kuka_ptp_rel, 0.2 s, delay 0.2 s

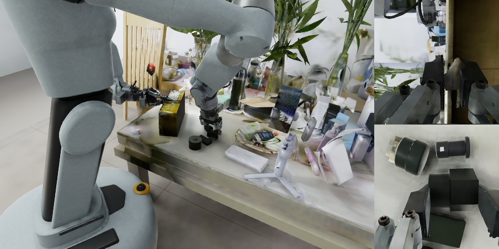R joints 9 68 -92 83 114 -17 33, 472 -24 26, 30 17 -94, 48 -88 0, 43. L joints 14 -40 104 -76 27 8 -75, 363 163 126, 64 -77 -2, -2 1 -100, 13. Camera -49 -720 631, 41 73 -54, 87 -49 0

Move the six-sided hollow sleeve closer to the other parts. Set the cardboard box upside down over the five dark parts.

R: GRIP(57.6)
L: PTP_REL {A1 -0.02, A2 0.03, A3 -0.01, A4 -0.14, A5 0.00, A6 0.13, A7 0.10}
L: GRIP(86.2)
